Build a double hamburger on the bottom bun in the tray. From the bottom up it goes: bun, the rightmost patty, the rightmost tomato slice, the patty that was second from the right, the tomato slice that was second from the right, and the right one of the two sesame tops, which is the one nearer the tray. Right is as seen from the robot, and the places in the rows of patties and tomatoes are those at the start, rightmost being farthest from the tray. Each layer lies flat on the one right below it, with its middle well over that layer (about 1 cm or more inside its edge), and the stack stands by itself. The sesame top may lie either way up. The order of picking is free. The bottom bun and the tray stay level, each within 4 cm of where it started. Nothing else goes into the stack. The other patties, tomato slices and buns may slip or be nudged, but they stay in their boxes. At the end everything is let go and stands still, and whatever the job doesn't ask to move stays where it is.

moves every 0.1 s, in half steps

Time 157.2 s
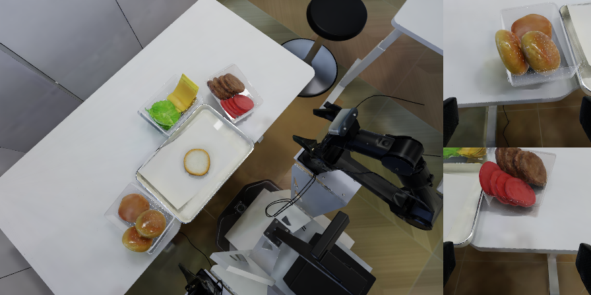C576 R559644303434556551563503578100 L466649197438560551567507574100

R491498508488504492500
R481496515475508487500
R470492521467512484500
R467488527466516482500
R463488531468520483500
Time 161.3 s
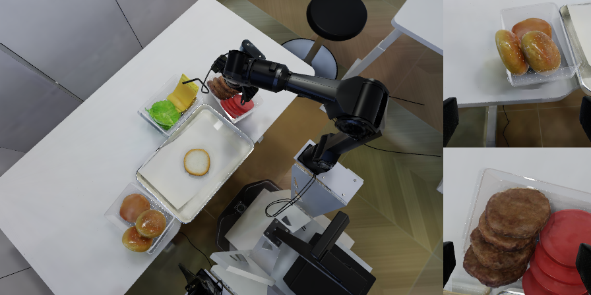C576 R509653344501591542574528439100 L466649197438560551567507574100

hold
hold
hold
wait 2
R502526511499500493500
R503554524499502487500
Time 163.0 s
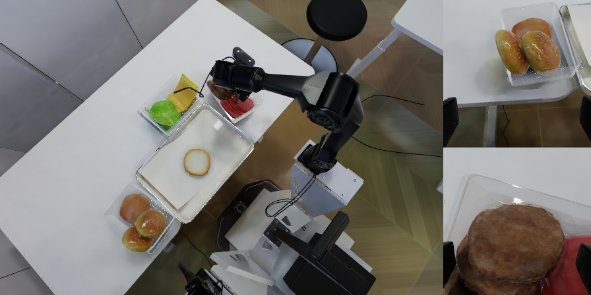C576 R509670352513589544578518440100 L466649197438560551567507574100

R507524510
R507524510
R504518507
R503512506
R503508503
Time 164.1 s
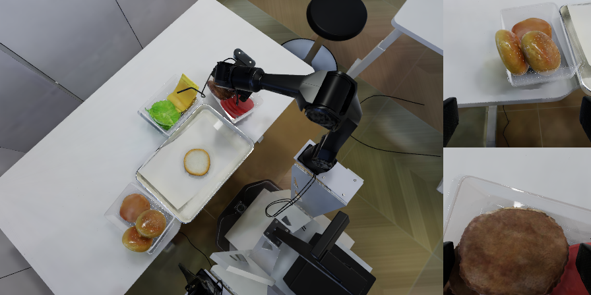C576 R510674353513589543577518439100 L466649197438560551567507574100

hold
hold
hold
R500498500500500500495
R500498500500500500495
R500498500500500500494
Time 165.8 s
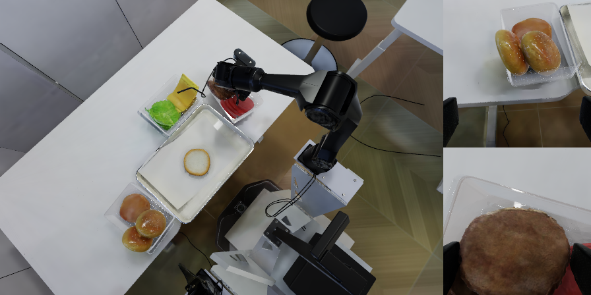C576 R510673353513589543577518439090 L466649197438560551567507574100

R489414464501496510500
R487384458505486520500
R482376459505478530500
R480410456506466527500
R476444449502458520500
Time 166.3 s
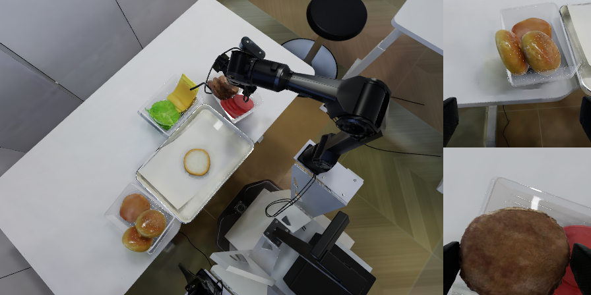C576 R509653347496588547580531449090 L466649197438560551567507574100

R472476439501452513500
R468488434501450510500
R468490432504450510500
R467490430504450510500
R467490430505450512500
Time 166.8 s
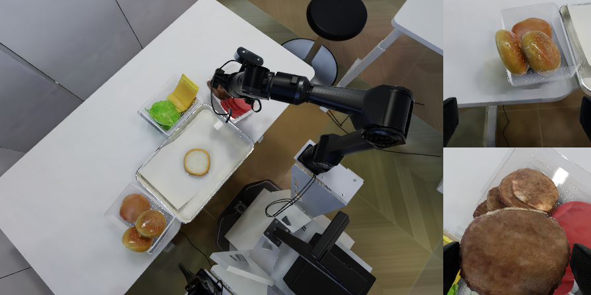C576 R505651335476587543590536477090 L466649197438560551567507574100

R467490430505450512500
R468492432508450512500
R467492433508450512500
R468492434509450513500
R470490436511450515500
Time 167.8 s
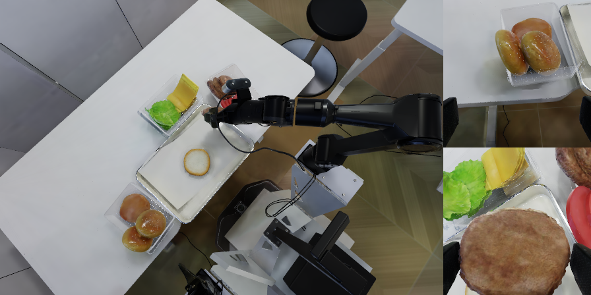C576 R496651312441576528579546541090 L466649197438560551567507574100

R476496446517456519500
R475498448519456518500
R475500448520456520500
R475504448523456520500
R477506448523458520500
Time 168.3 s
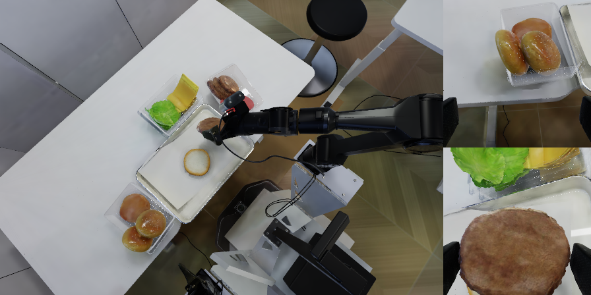C576 R493654303428567517559545567090 L466649197438560551567507574100

R477508448524458521500
R477508451526458520500
R477512451529460520500
R476518452530460519500
R479524452532462517500
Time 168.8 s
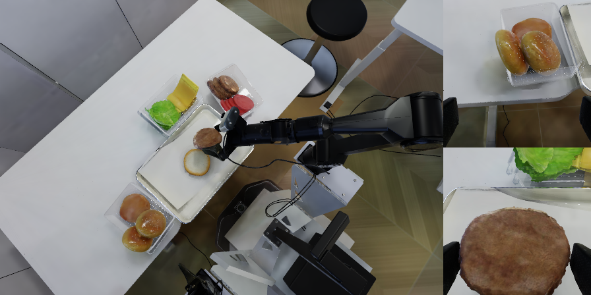C576 R490658294418557507532535588090 L466649197438560551567507574100

R478526455530466519500
R480528456531468520500
R481528458531470520500
R485514471522480515500
R486512475520482514500
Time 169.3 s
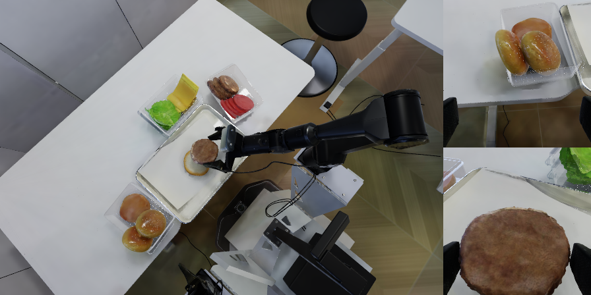C576 R487665286413549499509519598090 L466649197438560551567507574100

R487512477520484514500
R490516477520484514500
R491510484515490511500
R491506487512492511500
R491506487511492509500
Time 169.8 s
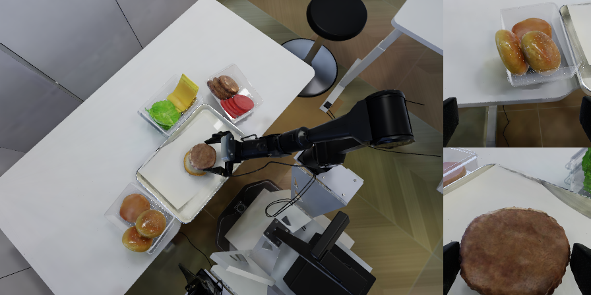C576 R486668283410544496499508600090 L466649197438560551567507574100

R492508485514492509500
R495508486514492509500
R495508486514492509500
R493506490511494509500
R495502494507496507500
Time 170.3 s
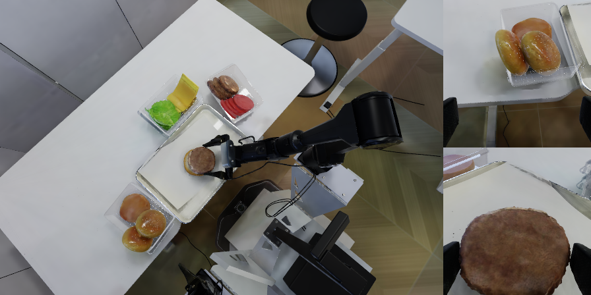C576 R485670280409541494493499600090 L466649197438560551567507574100

R497498497
R497496497
hold
hold
hold
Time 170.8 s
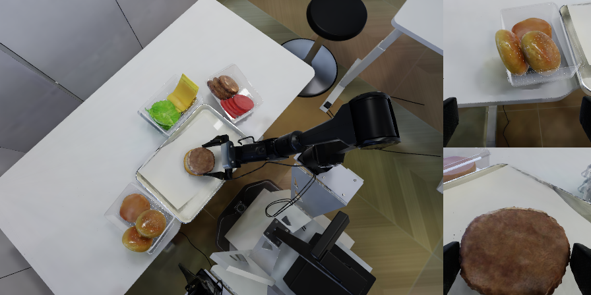C576 R484670280408540494492498600090 L466649197438560551567507574100

hold
hold
hold
R493510501
R484518503499502499500
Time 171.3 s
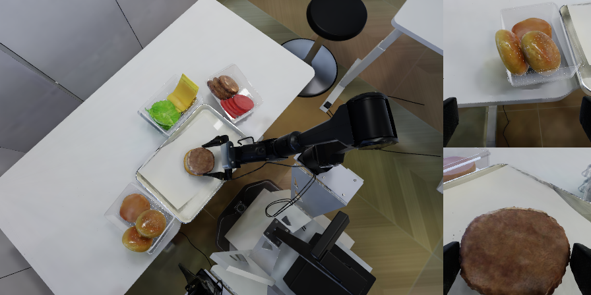C576 R484671280409540494492498600090 L466649197438560551567507574100

R484514503
R481508503
R477500504
R477500504
R477498504
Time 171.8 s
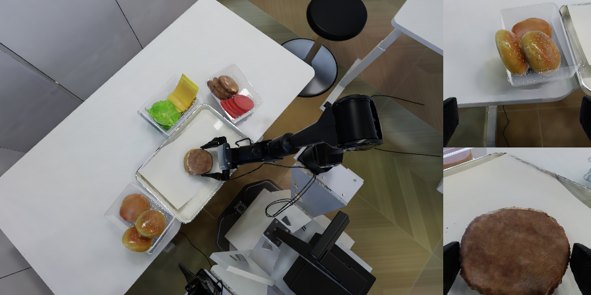C576 R482676280409542494493498600090 L466649197438560551567507574100

R481500503
R486502505
R489504502
R490498504500502503514
R491496502500502503510
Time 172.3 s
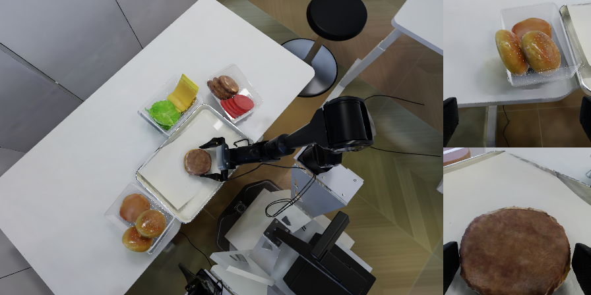C576 R481677280409541494493498600096 L466649197438560551567507574100

R493496501500500500506
R491494502
R491494502
R493494501
R496496501
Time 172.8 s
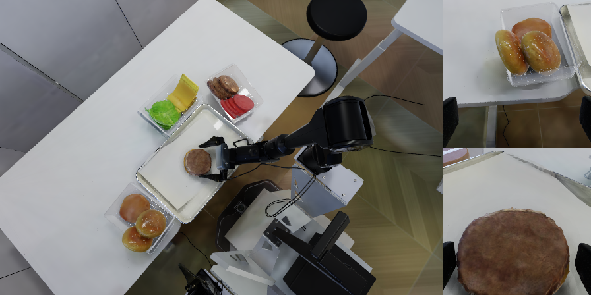C576 R481677280409541495493498600099 L466649197438560551567507574100

R497496500
R499496501
hold
hold
hold
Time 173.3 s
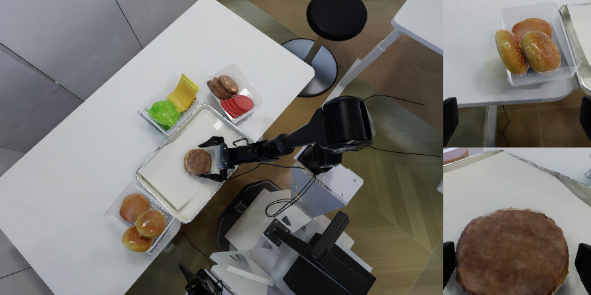C576 R481677280409541495493498600099 L466649197438560551567507574100

R499496499
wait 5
R531468507499502501500
R563438516499504501500
R568424549493518501500
R558428577489528499500
R542438592482536498500
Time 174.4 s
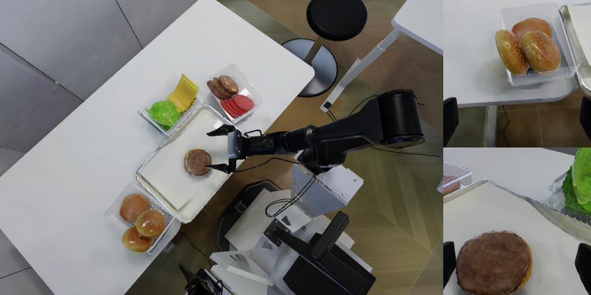C576 R489661289407536503504502600099 L466649197438560551567507574100

R533448594476538497500
R525460588472538496500
R518464583472536496500
R516474575471534494500
R516484569469534493500
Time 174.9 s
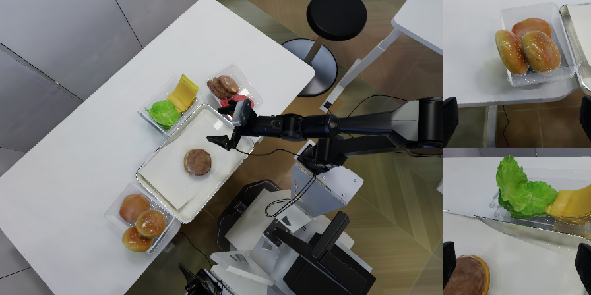C576 R493651307411540520531521593099 L466649197438560551567507574100

R516494563468534488500
R518502559468534488500
R518506556470534487500
R517508555470534487500
R517508555468536488500
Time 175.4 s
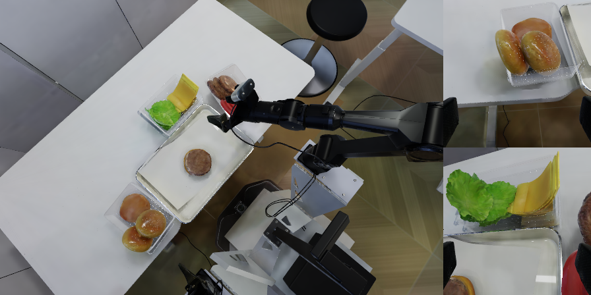C576 R496650319420552531553536576099 L466649197438560551567507574100

R517512555468536488500
R515518553468538488500
R517522552468538485500
R517522552471538486500
R516522550473538484500
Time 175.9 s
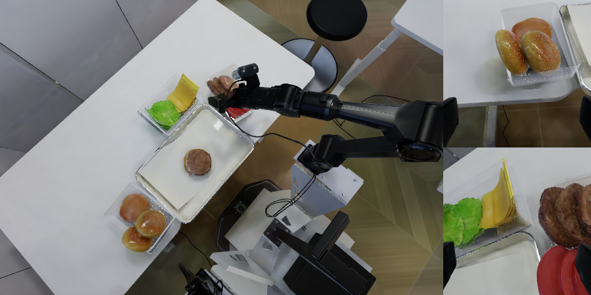C576 R499650329433563539573547550099 L466649197438560551567507574100

R516522548474540486500
R517522546474540486500
R516524545474540486500
R515524540474540486500
R514524536475540487500
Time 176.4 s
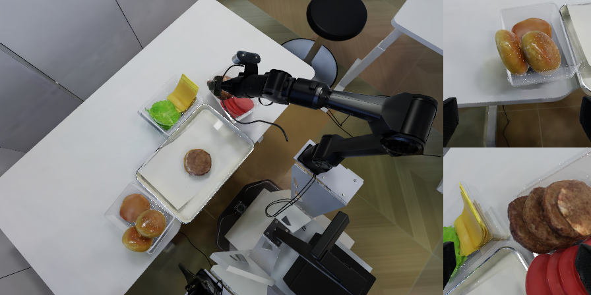C576 R501651338449575543586548518099 L466649197438560551567507574100

R515524535477542486500
R515524532478542485500
R514524528478542485500
R514526522480544483500
R515528519481544485500
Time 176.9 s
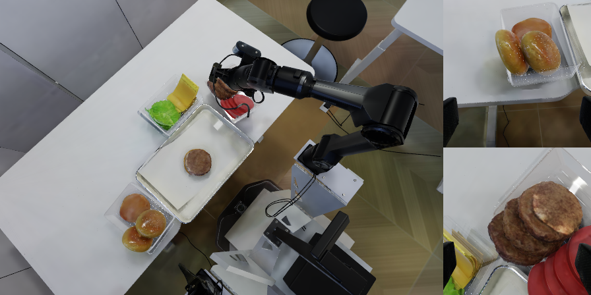C576 R503653343468584544589543484099 L466649197438560551567507574100

R513532518484544482500
R512534513485544481500
R511536509487540479500
R511534506490536482500
R510532505492530483500
